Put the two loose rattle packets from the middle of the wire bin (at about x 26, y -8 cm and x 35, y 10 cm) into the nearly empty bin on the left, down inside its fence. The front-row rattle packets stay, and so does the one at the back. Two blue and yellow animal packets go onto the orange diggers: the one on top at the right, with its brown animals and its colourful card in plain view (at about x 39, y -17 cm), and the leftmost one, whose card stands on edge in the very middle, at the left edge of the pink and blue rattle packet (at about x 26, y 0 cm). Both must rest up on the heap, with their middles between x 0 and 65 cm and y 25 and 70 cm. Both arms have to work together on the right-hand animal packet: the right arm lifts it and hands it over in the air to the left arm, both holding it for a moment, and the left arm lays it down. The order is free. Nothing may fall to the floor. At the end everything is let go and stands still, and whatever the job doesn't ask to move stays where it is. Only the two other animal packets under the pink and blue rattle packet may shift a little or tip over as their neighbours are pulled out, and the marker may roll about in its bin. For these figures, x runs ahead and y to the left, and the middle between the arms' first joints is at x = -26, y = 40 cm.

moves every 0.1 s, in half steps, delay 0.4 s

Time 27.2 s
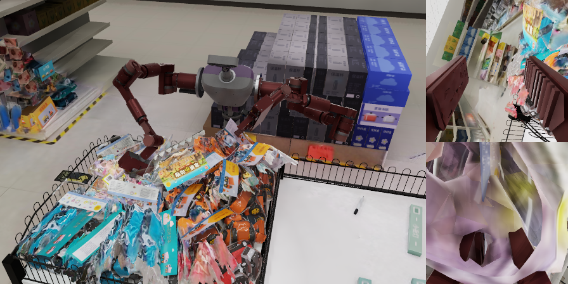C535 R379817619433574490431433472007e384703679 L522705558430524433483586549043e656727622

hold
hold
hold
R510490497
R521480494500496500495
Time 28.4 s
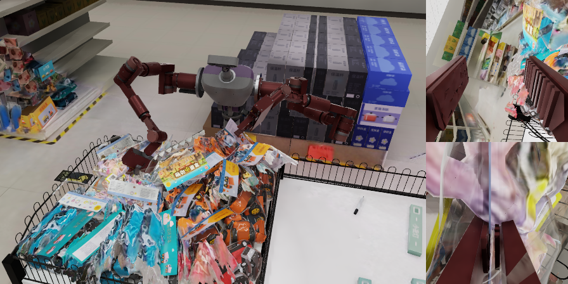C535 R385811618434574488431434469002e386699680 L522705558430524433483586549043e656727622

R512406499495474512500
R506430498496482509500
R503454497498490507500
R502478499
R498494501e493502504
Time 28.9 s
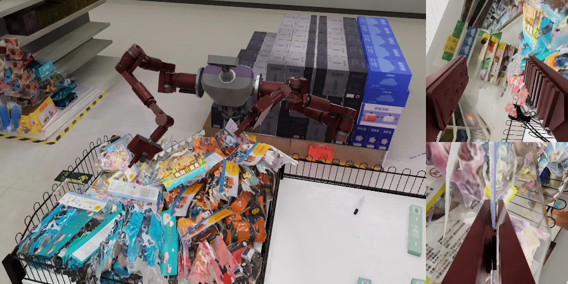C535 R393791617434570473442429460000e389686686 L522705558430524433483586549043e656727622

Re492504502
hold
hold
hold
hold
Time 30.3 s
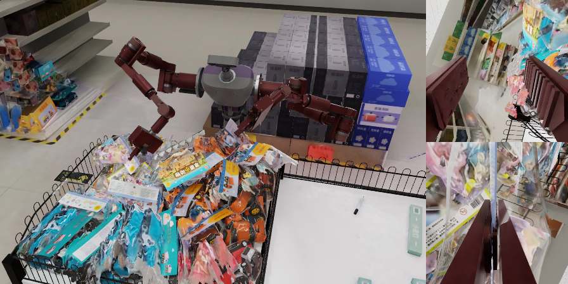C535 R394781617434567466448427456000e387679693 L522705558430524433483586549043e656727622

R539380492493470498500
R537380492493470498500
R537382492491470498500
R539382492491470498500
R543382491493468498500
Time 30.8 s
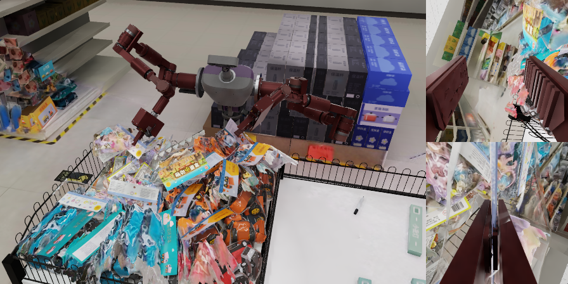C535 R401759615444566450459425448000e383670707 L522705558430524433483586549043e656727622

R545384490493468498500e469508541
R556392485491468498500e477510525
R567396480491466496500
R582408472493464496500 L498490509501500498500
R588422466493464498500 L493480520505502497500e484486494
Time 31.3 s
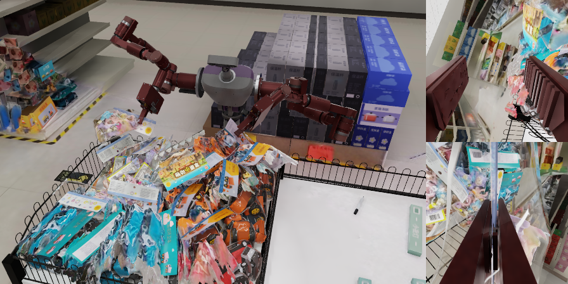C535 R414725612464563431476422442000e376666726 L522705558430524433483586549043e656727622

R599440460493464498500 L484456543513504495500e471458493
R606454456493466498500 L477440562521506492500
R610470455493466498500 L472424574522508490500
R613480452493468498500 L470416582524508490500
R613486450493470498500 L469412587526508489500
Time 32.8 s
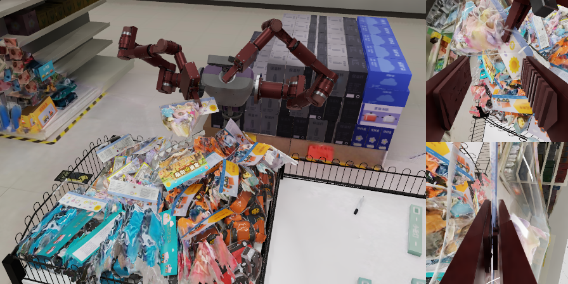C535 R482690584533550420518413454000e388673700 L510667595431560459505560580038e627685628

L492516502492492502500
L486536504484484500500
L483554505476476502500
L477564506469470502500
L474572511465466501500
L478554502471474501500
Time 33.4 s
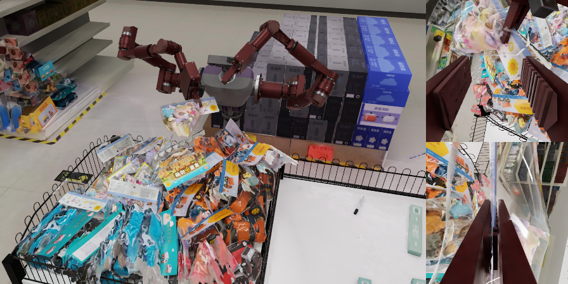C535 R482690584533549420518413454000e388673700 L509669596432559456503562579038e627685629

L480538495479484499500
L483526482490492501500
L481520476
L480520472
L479518468
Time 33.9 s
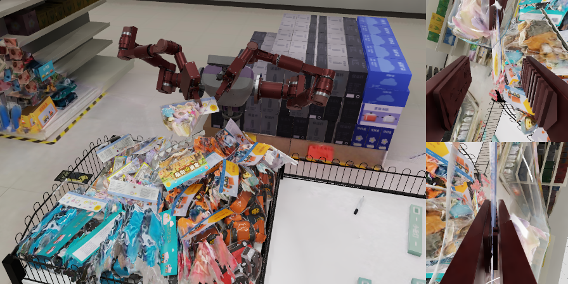C535 R483690584533549420518413454000e388673700 L502687596448541425482580557038e625683629

L483514474
L486512479
L493506487500500500462
L497502497500500500462
L500500500500500500485
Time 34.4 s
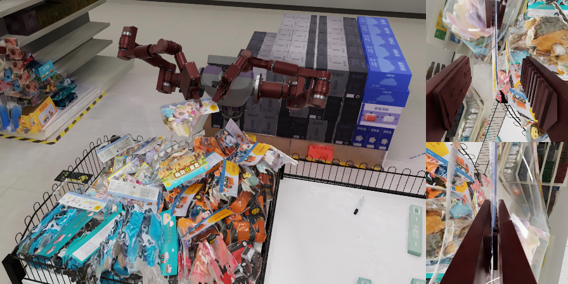C535 R483690584533549420518413454000e388673700 L498691590449539423480582554038e621685628

hold
hold
hold
hold
hold
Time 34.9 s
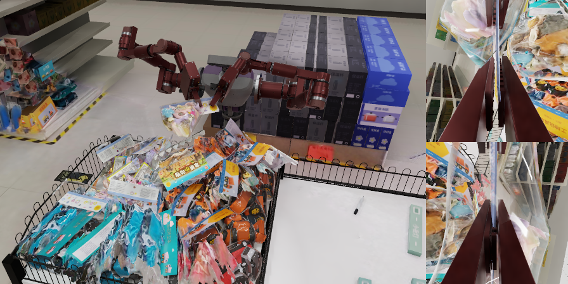C535 R482690584533549420517413454000e388673700 L496692587450538422481583553002e620686627

hold
hold
R500500500500500500528
R500500500500500500528
R500500500499502498511
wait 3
R495492514
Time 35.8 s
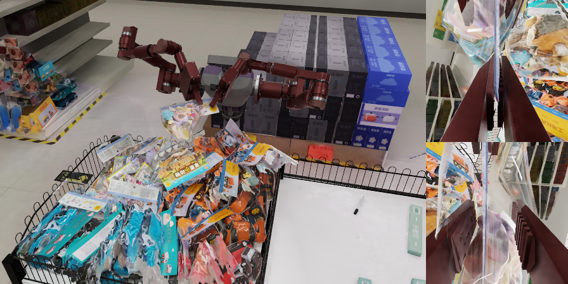C535 R483690583533549419519413455028e388673700 L496693588450539423481582554001e620686627

R489484528
R478468549500500500514
R471456570500500500514
R475462556500500500508
R483476538
R490488517
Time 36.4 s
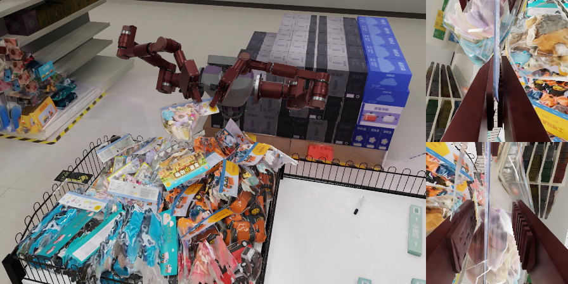C535 R481688588533549419519413455033e386672702 L496693588450539423481582554001e620686627

R499498504
hold
hold
L513502495502498499500
L526502487
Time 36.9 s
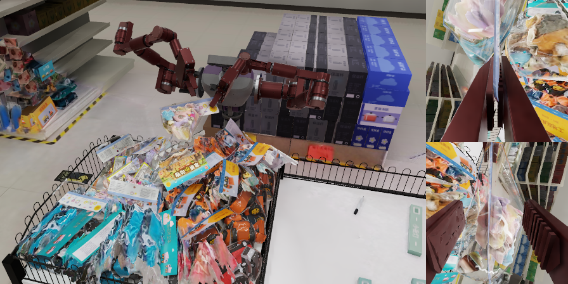C535 R477681598534549420519413455046e381670710 L496693588450539423481582554001e621686627

L556506471502494501500
L582510458504490501500
L598512449506488498500
L609514444506488500499
L613514441504488501499
L611514442504488501499
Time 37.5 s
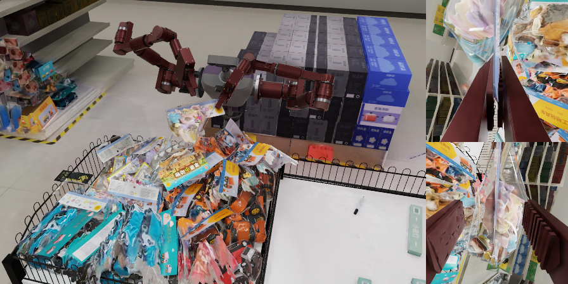C535 R477681598534549420519413455046e381670710 L502693584451540422480581554001e625687627

L613514443506486500499
L613514443506486500499
L609514444504488501499e561548511
L611514444504488501499e559548511
L613516443506488500499
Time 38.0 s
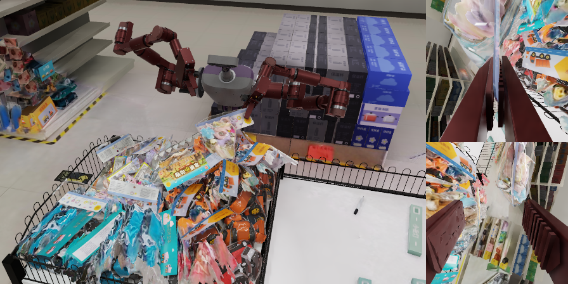C535 R477681598534549420519413455046e381670710 L534697568461544419473579556001e647698627

L613514443507486502499
L609520444507486502499
L609524442506488500499
L605536443506486500499
L603544444506484500499
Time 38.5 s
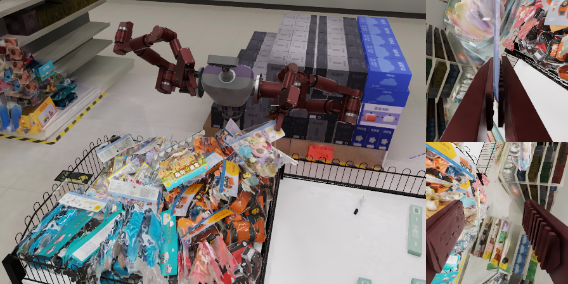C535 R477681598534549420519413455046e381670710 L563702553471549418467576556001e663709631

L594560442506484500499
L587570444506484500499
L576584449504492501499
L565596450
L554608455
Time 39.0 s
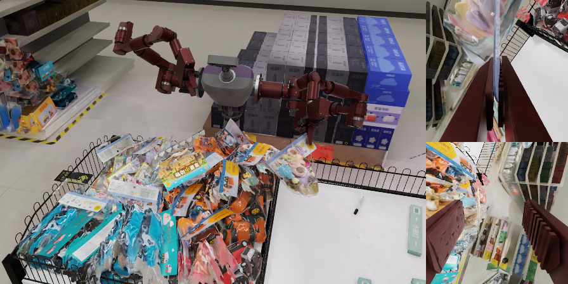C535 R477681598534549420519413455046e381670710 L591710538481552417459573555001e674717637

L543614460
L532618463
L520622468
L511624472
L506626476
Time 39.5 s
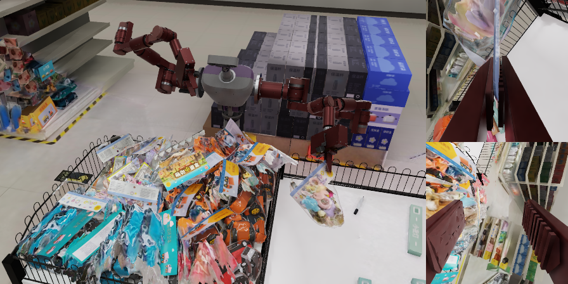C535 R477681598534549420519413455046e381670710 L609734524485554417456571555001e682729642

L506626476
L504626476e495544497
L504626476e490544494
L502630477
L504628476
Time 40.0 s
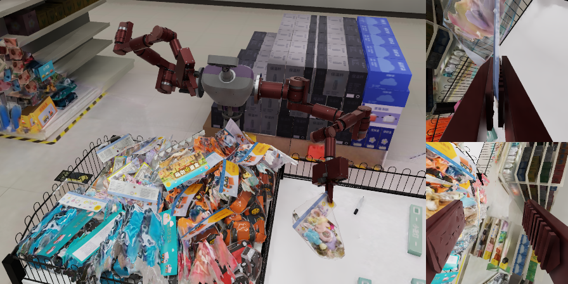C535 R477681598534549420519413455046e381670710 L612766516485554417456571555001e684739645

L502626477
L502624477
L500620477
L500594484
L499570490
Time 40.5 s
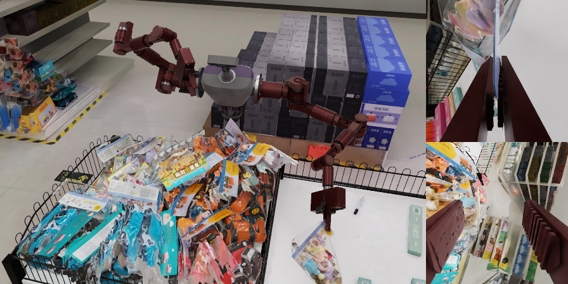C535 R477681598534549420519413455046e381670710 L614799509485554417455571554001e682750643

L500548492
L500536494
L501528496
L501526498
L499514498
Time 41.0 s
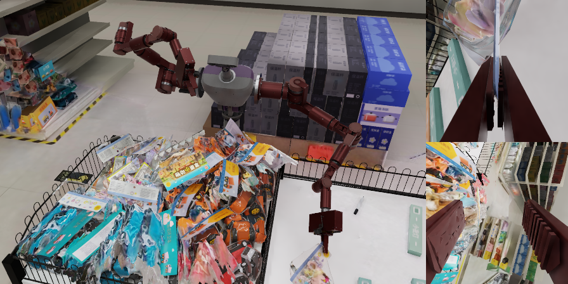C535 R477681598534549420519413455046e381670710 L615825504485555418456571555001e676760640

L500506500
L498504501
hold
hold
hold
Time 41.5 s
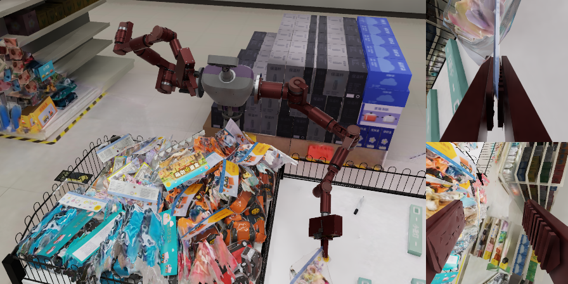C535 R477681598534549420519413455046e381670710 L615828502485554417455571554001e674762639

L501506502500500500519
L501512502500500500519
L500512500500500500527
L499510498500500500520
L499510498500500500525
L500510500500500500520
L501496510500500500505
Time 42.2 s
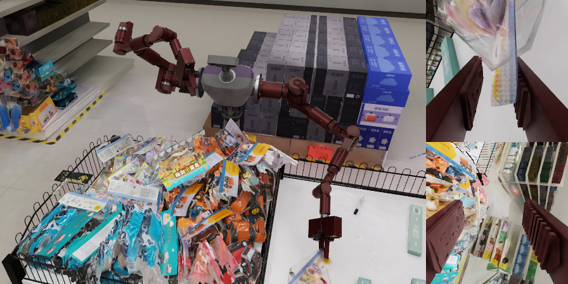C535 R477680598534549420519413455046e381670710 L615831503485555417456571555027e674763639

L504484522
L508470539
L510458553
L506438546
L501420535
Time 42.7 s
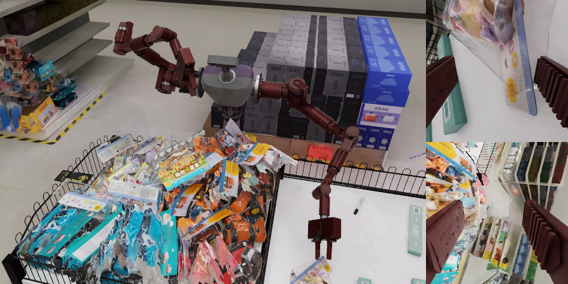C535 R477680598534549420519413455046e381670710 L615832504485555418456571555060e675764640

L498398525
L495382520
L492378517
L491378519
L489378520
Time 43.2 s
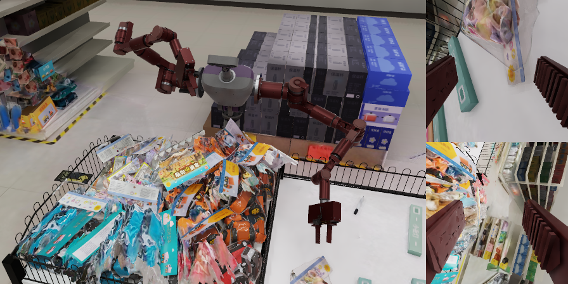C535 R477680598534549420519413455046e381670710 L616818516485555418456571556060e684758647

L491378519
L490378517
L490378517
L490390517
L491400515
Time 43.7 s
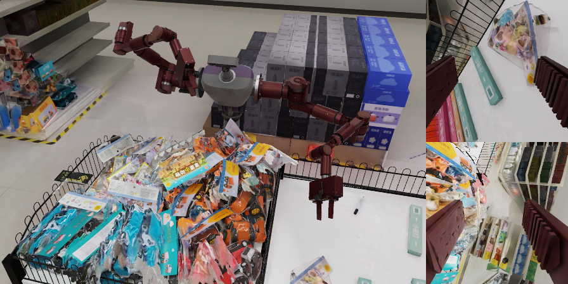C535 R477680598534549420519413455046e381670710 L613787521486555418456571556060e687748649

L494430510
L495456505
L499480502
L500492500
hold
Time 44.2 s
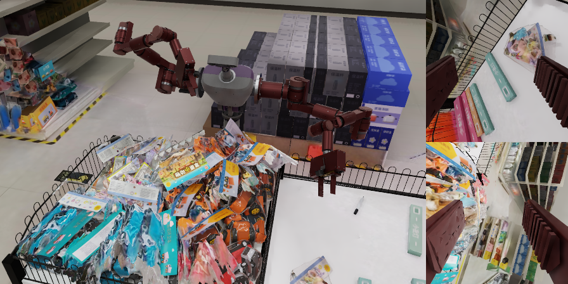C535 R477680598534549420519413455046e381670710 L612758525486555418456571555060e687741648

hold
R492508502501506498500
R485514504503512495500
R467532509510524489500
R450546513512536484500
R440554516514542484500
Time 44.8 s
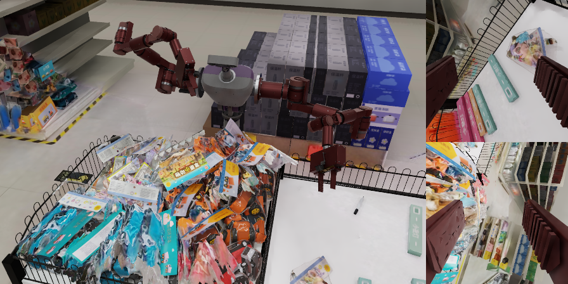C535 R477681599533549419518413454046e381670711 L611755526486555418455571555060e687740647

R435558519516546481500
R433560520518548481500
R435560519518548481500
R435562519518548481500
R435562519518546481500
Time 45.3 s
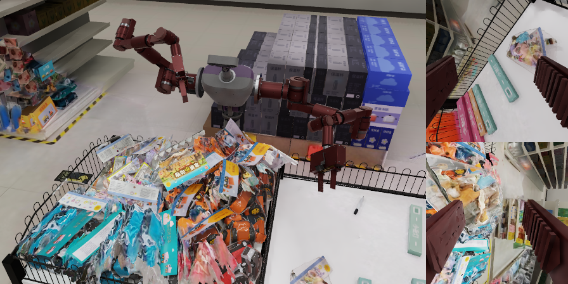C535 R465692602515555418489418444046e381667717 L611755526486555418455571555060e687740647

R435562521518546481500
R435562521518548481500
R437562519518548481500
R439564518517548479500
R445568519517548479500
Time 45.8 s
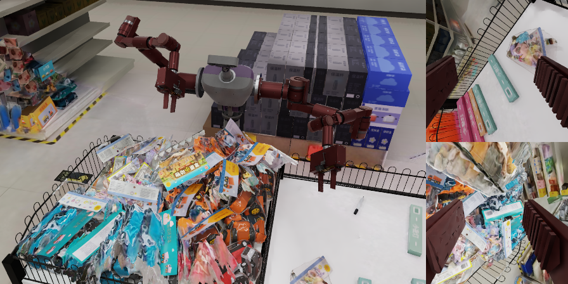C535 R446709607491568427448434445046e383664719 L611755526486555418455571555060e687740647

R447570518518548481500
R453572517518548481500
R457576516517548479500
R462580514519548478500
R466582513519548478500
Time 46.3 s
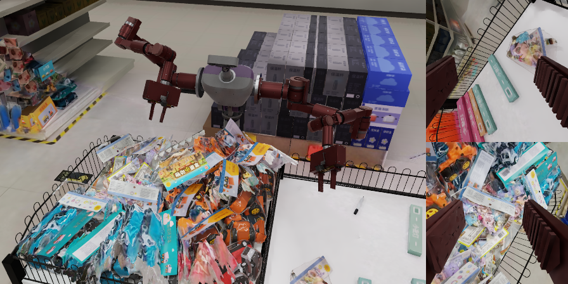C535 R431724612477580445419453466046e384665717 L611755526486555418455571555060e687740647

R472586511518548481500
R476586512518548481500
R480588511519546478500e479552458
R482592509519548478500e475558459
R484594508519548478500
